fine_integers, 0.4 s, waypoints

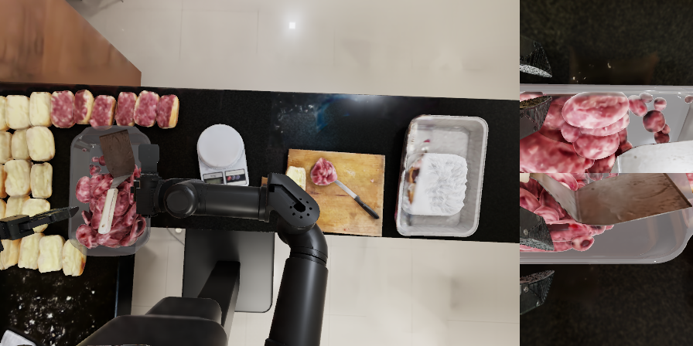R 324 192 46, 10 45 -89, 6 -89 -44, 26. L 229 440 45, 27 -41 -87, 6 -90 44, 24. Camera 336 -182 803, 5 1 -100, 4 -100 0
32396,19208,4602,-26747,-485,-1507,2556,22913,44018,4457,26709,1596,3445,2379

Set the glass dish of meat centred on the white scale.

32322,19300,4412,-26741,-510,-1496,2080,23150,43950,4352,26709,1535,3461,2029
